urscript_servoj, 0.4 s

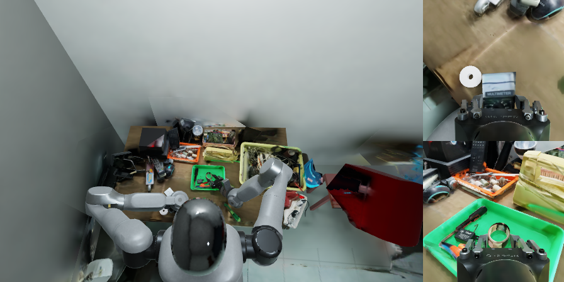R joints -172 -72 57 89 104 40 25, 485 -29 22, 65 50 -57, 56 -82 -8, 42. L joints 18 -42 68 -122 -130 -40 -82, 278 175 61, 18 18 -97, 70 -72 -1, 59. Camera -91 -21 1475, 51 -1 -86, 0 -100 2
servoj([-2.9936, -1.2530, 1.0009, 1.5460, 1.8082, 0.6943, 0.4318]) # right
rq_move(151) # right
servoj([0.3117, -0.7262, 1.1911, -2.1214, -2.2740, -0.7044, -1.4229]) # left
rq_move(107) # left

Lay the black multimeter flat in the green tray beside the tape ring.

rq_move(179) # right
servoj([0.3107, -0.7252, 1.1911, -2.1244, -2.2740, -0.7055, -1.4253]) # left
rq_move(143) # left
